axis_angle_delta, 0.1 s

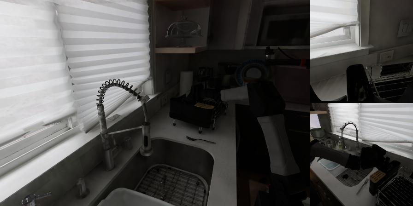R 451 -438 223, 91 -39 -14, -40 -92 -1, 51. Camera 239 524 565, 40 -84 -36, -90 -42 -2

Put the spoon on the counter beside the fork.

position: 2.2 -1.0 -0.6; rotation: -0.21 -0.48 -0.85 2.3; gripper: 5.0
